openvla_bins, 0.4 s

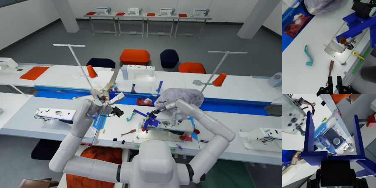R 95 161 900, -82 39 41, -40 12 -91, 56. L -145 143 821, 49 26 83, 56 64 -53, 9. Camera 1210, -1 -64 -77

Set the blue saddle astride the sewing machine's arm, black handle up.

136 126 128 169 125 93 155 128 128 128 128 128 128 30
